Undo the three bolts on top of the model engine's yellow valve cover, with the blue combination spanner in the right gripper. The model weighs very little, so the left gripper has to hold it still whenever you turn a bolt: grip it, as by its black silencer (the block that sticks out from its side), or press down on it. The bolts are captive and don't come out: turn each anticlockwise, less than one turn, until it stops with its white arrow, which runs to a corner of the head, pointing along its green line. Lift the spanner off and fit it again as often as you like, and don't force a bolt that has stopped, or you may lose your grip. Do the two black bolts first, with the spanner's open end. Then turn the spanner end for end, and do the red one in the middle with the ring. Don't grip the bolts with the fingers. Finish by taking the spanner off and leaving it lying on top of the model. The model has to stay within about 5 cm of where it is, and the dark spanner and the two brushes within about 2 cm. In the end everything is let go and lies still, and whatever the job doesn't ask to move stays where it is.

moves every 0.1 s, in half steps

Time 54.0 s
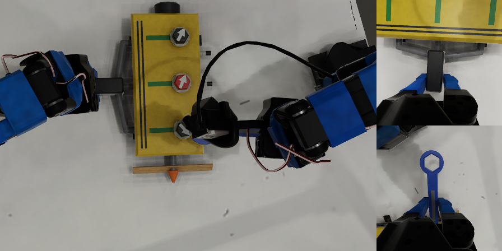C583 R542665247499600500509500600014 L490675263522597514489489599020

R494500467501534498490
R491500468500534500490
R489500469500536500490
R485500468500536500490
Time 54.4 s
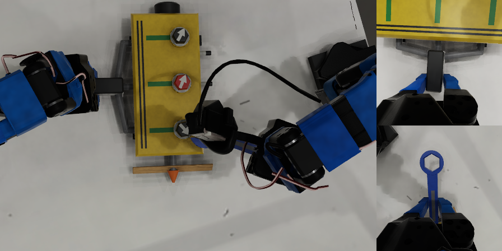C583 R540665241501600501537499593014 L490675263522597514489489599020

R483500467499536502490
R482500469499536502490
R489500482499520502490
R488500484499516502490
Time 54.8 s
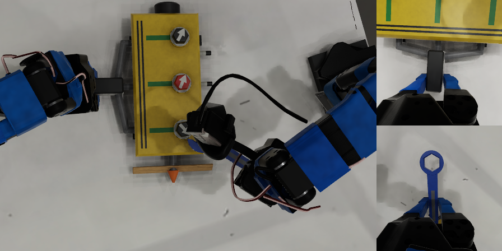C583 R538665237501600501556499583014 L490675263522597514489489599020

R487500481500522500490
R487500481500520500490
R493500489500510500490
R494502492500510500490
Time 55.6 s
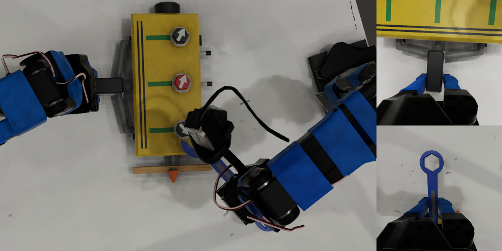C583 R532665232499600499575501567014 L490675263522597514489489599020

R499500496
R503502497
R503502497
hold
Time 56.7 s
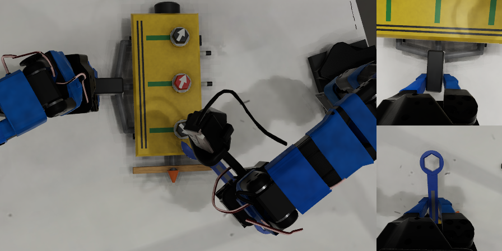C583 R532665232500600500576500565014 L490675263522597514489489599020

R485506520
R486504517
R488506513
R490508512
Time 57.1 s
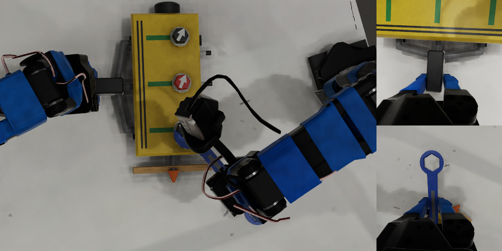C583 R530666235499600499576501565014 L491675263522597514489489599020

R500506513500482500490
R513506519500466500490
R517502520499462502490
R515500519499462502490
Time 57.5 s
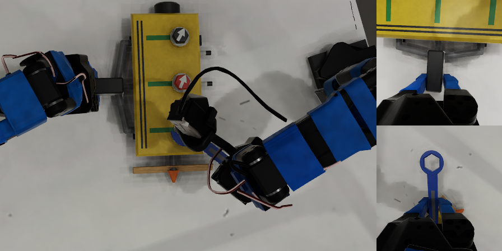C583 R532667238500600500559500580014 L491675263522597514489489599020

R514500521500464500490
R514502523500462500490
R512502523499462502490
R509502524499462502490
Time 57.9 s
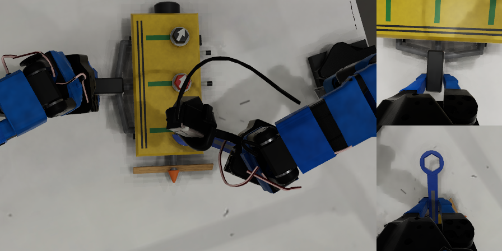C583 R535667243500600500535499594014 L491675263522597514489489599020

R509502524499462502490
R507502525499462502490
R504502527499462502490
R504500527500462500490
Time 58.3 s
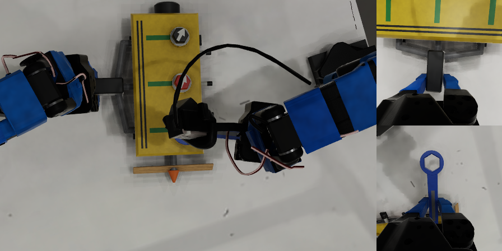C583 R537667248500600500507500600014 L491675263522597514489489599020

R502502526499462502490
R500502525499462502490
R498502527499464502490
R498500527499462502490
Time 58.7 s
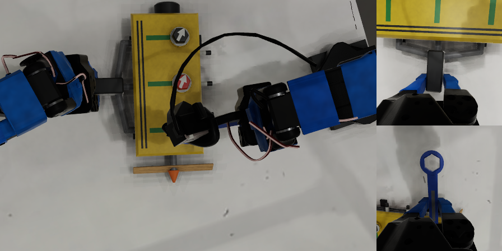C583 R537667253500600500479500598014 L491675263522597514489489599020

R496500526500462500490
R494502525500462500490
R505500506499494502490
R517500486500526500490
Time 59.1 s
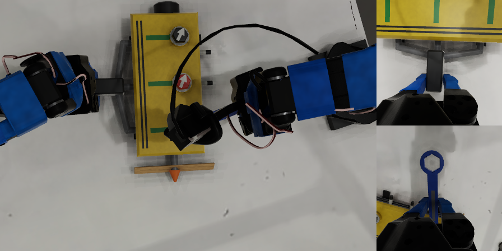C583 R537667256499600500467500594014 L491675263522597513489489599020

R523496480500538500490
R528492479499536502490
R521494473499536502490
R510500468500536500490
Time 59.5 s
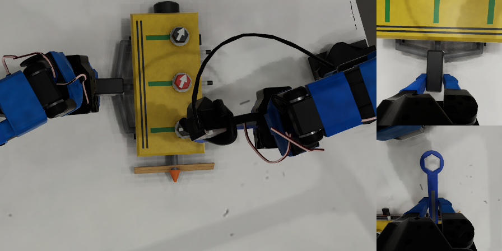C583 R542666250498600500496500600014 L491675263522597513489489599020

R502502467500536500490
R497502470501536498490
R491498470499536502490
R489498469499536502490
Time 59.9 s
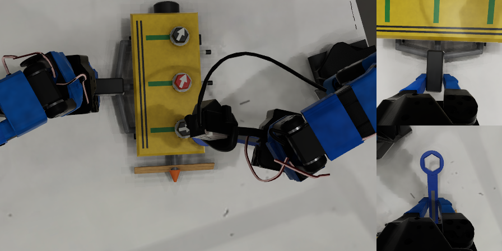C583 R542666244501600501524499597014 L491675263522597513489489599020

R487500469499536502490
R483500467499536504490
R479500468499536504490
R478500470499536504490
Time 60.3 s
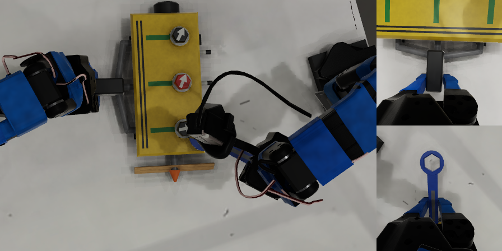C583 R539666238502600502550498587014 L491675263522597513489489599020

R486498483497520503490
R486498485497518503490
R484500484499524502490
R485500483499522502490
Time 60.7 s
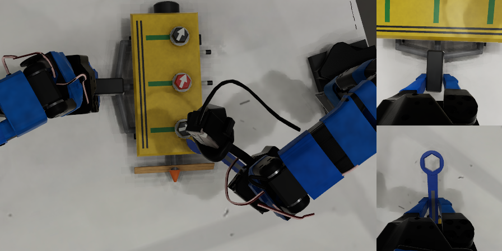C583 R536666235501600501563499577014 L491675263522597513489489599020

R490500491499512502490
R490498491499510502490
R488500490499514502490
R488500490499516502490
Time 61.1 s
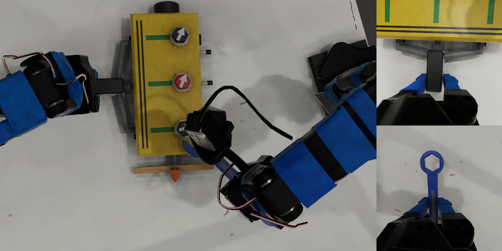C583 R534666233500600500571501570014 L491675263522597513489489599020

R490500491500516500490
R492500493500512500490
R495500496
hold
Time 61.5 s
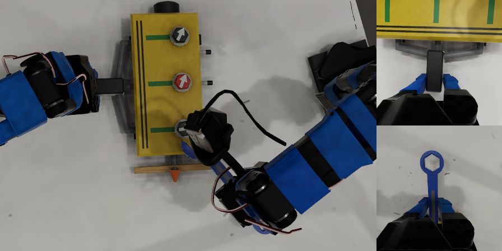C583 R532666231499600500576501565014 L491675263522597513489489599020

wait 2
R496500511
R491500520500498500490
R489500522
R486500517
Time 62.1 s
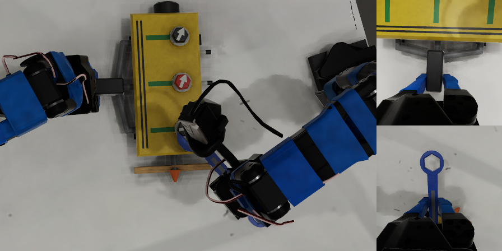C583 R531666234500600500576500565014 L491675263522597513489489599020

R488504513
R491506510
R504506514500484500490
R511504518500468500490
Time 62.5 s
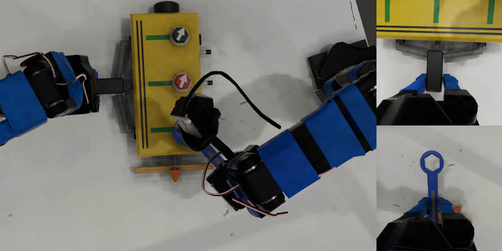C583 R531667236500600500570500572014 L491675263522597513489489599020

R515502519499462502490
R516502522499462502490
R516502524500464500490
R514502523500464500490
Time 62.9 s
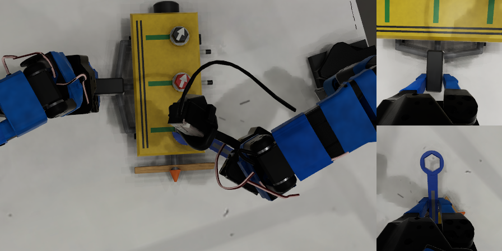C583 R534667241500600500547500588014 L491675263522597513489489599020

R512500523500462500490
R511500524499462502490
R509502526499462502490
R507502525499464502490
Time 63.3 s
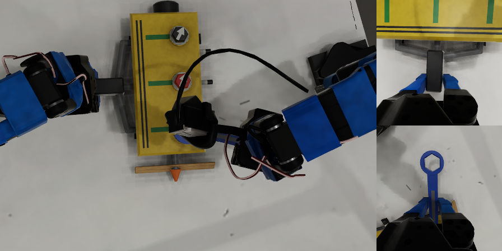C583 R537667245500600500520500598014 L491675263522597513489489599020

R505500525500464500490
R504500527500462500490
R502502528500462500490
R500502527499462502490
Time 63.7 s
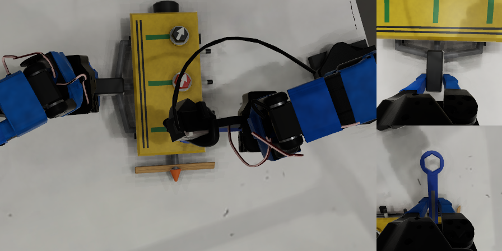C583 R537667251500600500492500600014 L491675263522597513489489599020

R498502527499462502490
R496500526499462502490
R496500526499464502490
R492502527499464502490
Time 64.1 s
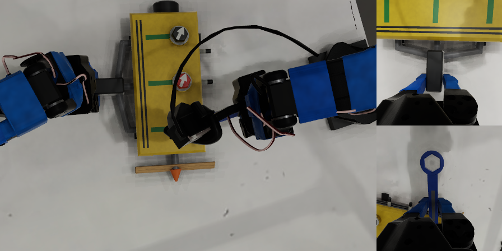C583 R537667256500600500465500594014 L491675263522597514489489599020

R504500508499494502490
R515498486499526502490
R524496478499538502490
R529492480500536500490
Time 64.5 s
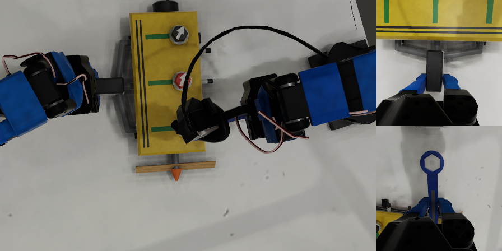C583 R540666254498600500480500598014 L491675263522597514489489599020

R522494476500536500490
R510500468500536500490
R500502466500536500490
R495500469499536502490
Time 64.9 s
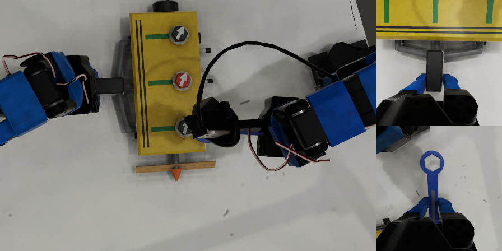C583 R543666248501600501509499600014 L491675263522597514489489599020

R491500468499536502490
R487500467499536502490
R485500468499536504490
R482498469499538504490
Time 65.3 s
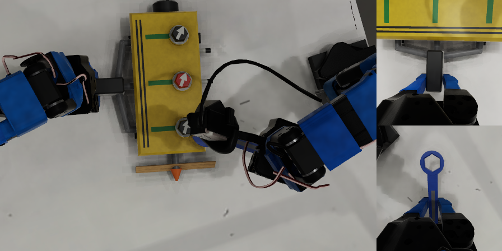C583 R541666242502600501536498593014 L491675263522597514489489599020

R481498469499538504490
R480500471499536504490
R486500483499520504490
R484498484497518503490
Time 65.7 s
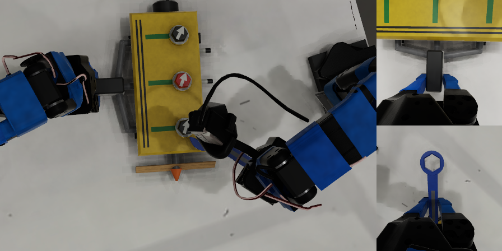C583 R539666238502600501554498584014 L491675263522597514489489599020

R483500482499524502490
R483500482499522502490
R490500491499510502490
R492498491499510502490
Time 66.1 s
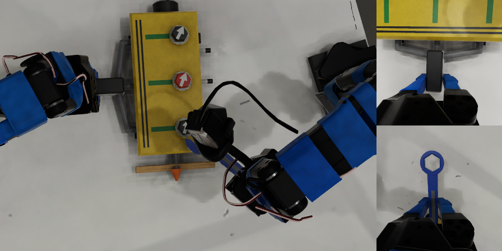C583 R536666234500600500566500575014 L491675263522597514489489599020

R490500491499514502490
R487500489499516502490
R487500489499516502490
R490498493499512502490
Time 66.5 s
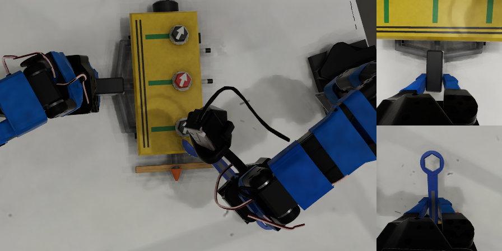C583 R533666232499600499574501567014 L491675263522597514489489599020

R497500497500506500490
hold
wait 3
R497498510500498500490
R493498521500494500490
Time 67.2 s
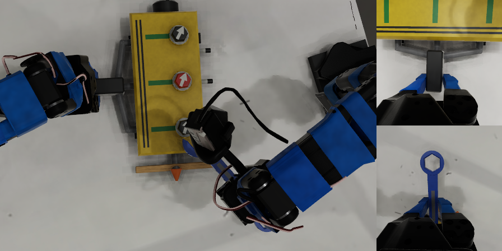C583 R533666232499600499575501567014 L491675263522597514489489599020

R489500522
R486500519
R488504513
R492508512
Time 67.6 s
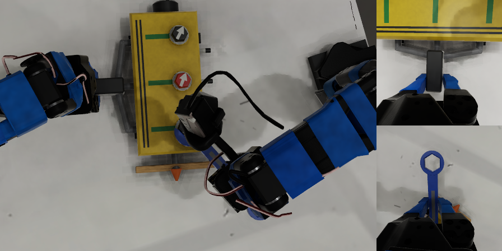C583 R530666236499600499574501567014 L491675263522597514489489599020

R502506513500484500490
R512504516500468500490
R515502519499462502490
R516502522499462502490
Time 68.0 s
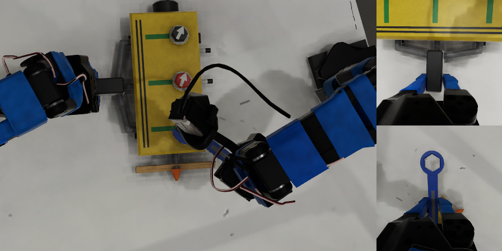C583 R533667239500600500557500582014 L491675263522597514489489599020

R514502521499464502490
R512500523499464502490
R511500524500462500490
R511500524500462500490
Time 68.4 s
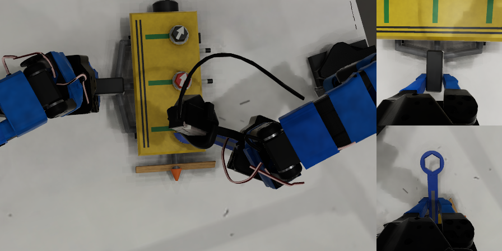C583 R536667244500600500532500595014 L491675263522597514489489599020

R507500525499462502490
R505500525499462502490
R504502527499464502490
R502502526499462502490
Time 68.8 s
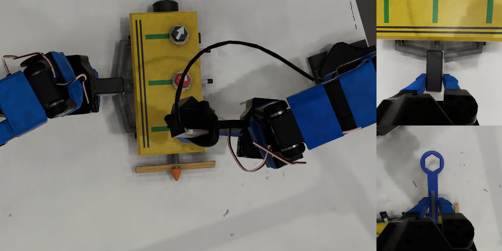C583 R537667249500600500504500600014 L491675263522597514489489599020

R502500528500462500490
R500500527500462500490
R498500527499462502490
R496502526499464502490
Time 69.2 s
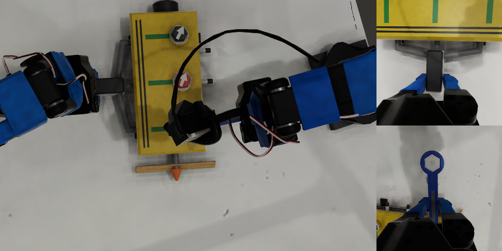C583 R537667254500600500476500597014 L491675263522597514489489599020

R494502525499464502490
R492500527499462502490
R504500508499494502490
R517498486500528500490
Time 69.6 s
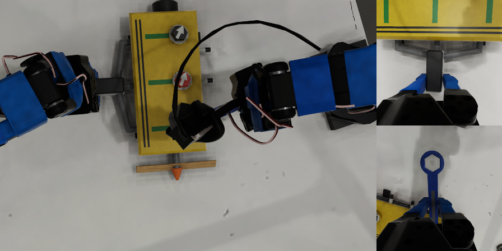C583 R537667257499600500464499593014 L491675263522596514489489599020

R525496481500538500490
R531492481500536500490
R523496474499536502490
R510500468499536502490
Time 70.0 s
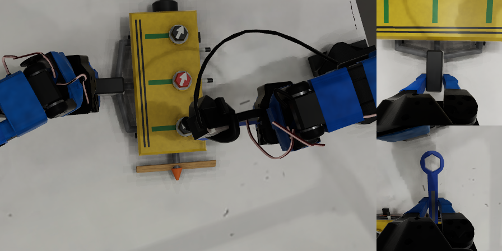C583 R542666252499600500492500600014 L491675263522596514489489599020

R500500468499536502490
R497500470500538500490
R493500468500538500490
R489500467499536502490
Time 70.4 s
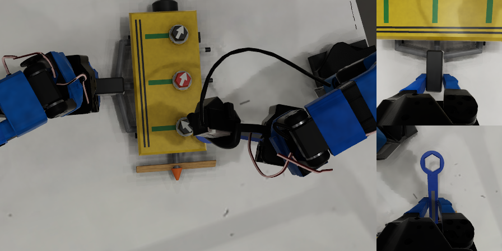C583 R543666246502600501520498598014 L491675263522596514489489599020

R485500468499536504490
R482500469499536504490
R481498469499536504490
R479498468499538504490
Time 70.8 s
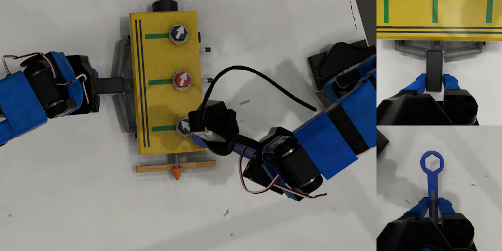C583 R540666239502600501547498588014 L491675263522596514489489599020

R487500481497522503490
R486500485497516503490
R485500483499522502490
R485500483499522502490
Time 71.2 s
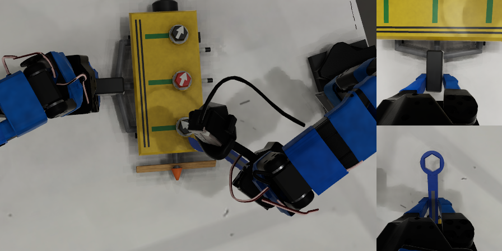C583 R537666236501600501560499580014 L491675263522596514489489599020

R490498491499512502490
R490500493499510502490
R488500490499516502490
R489500488499518502490
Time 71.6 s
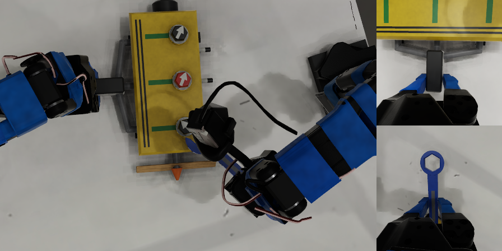C583 R535666234500600500569500573014 L491675263522596514489489599020

R487500488499516502490
R490500493499512502490
R497498497
hold
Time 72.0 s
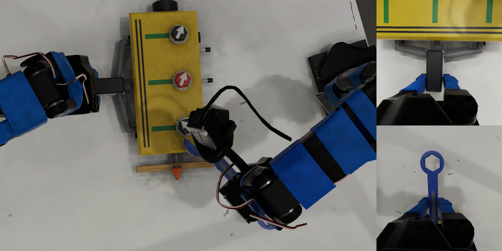C583 R534666232499600500574501568014 L491675263522596514489489599020

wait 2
R493500510
R486502519500498500490
R485502520
R486502517
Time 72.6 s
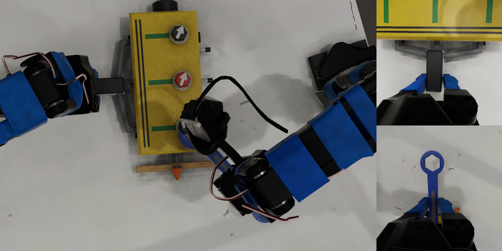C583 R532666235499600500573501568014 L491675263522596514489489599020

R488506513
R488508511
R502508515500484500490
R512504521500468500490
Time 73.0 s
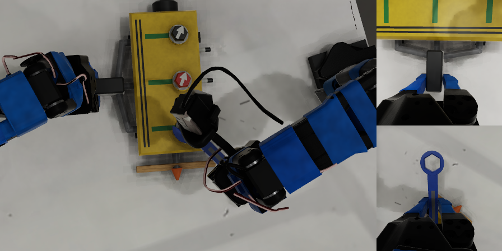C583 R531667238500600500567500574014 L491675263522596514489489599020

R517502520500460500490
R514500521499460502490
R514502523499462502490
R512502523499462502490
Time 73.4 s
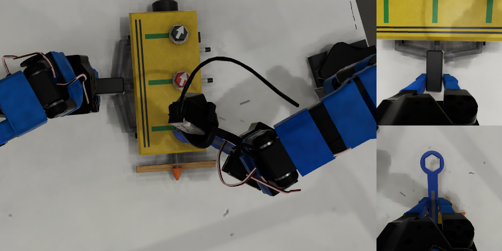C583 R535667242500600500543500590014 L491675263522596514489489599020

R511502524500460500490
R509500526499460502490
R506500527499462502490
R506500527499462502490
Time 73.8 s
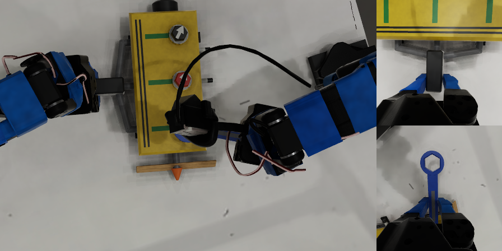C583 R537667247500600500515500599014 L491675263522596514489489599020

R504502527500462500490
R502502528500462500490
R499502529500462500490
R497502529499462502490
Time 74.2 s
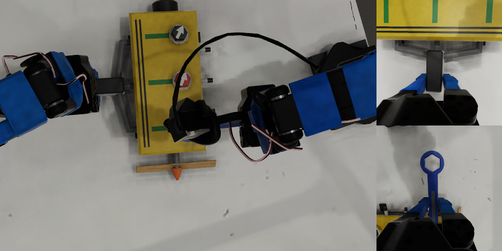C583 R538667252500600500486500599014 L491675263522596514489489599020

R497500529499462502490
R493500527499462502490
R496502518500478500490
R498502506500492500490
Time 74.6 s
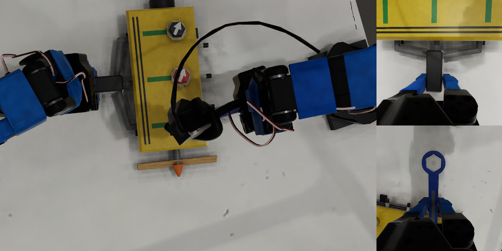C583 R537667257500600500468500595014 L490675264522597514487489599020

R503502490500514500490
R506502481500530500490
R514500483499526502490
R519498491499516502490
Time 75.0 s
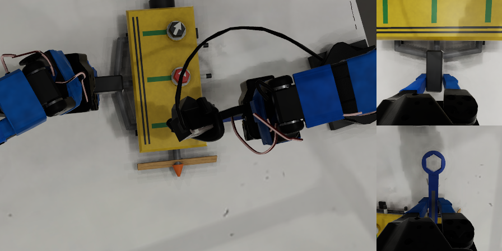C583 R539667254499600500482500598014 L490675264522597514487489599020

R522494490499518502490
R526492485500522500490
R521494494500526500490
R515498505500532500490
